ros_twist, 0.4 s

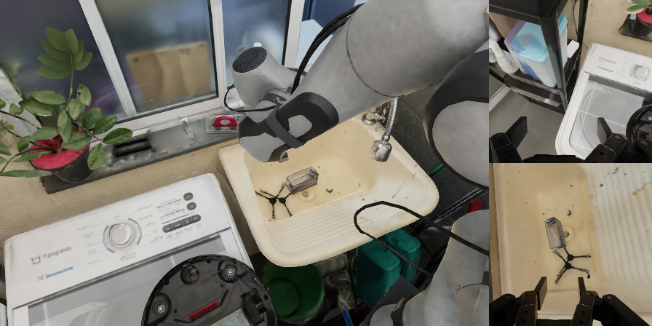R 495 -442 321, -7 -30 -95, -87 48 -9, 44. L 355 379 613, 52 -1 -86, -1 -100 1, 88. Camera 148 0 994, 46 -40 -79, -66 -75 0

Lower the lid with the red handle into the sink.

right_twist: {linear: {x: 0.167, y: 0.161, z: 0.100}, angular: {x: -0.17, y: 0.04, z: -0.14}}
right_gripper: {position: 0.044}
left_twist: {linear: {x: 0.000, y: 0.000, z: 0.000}, angular: {x: 0.00, y: 0.00, z: 0.00}}
left_gripper: {position: 0.088}
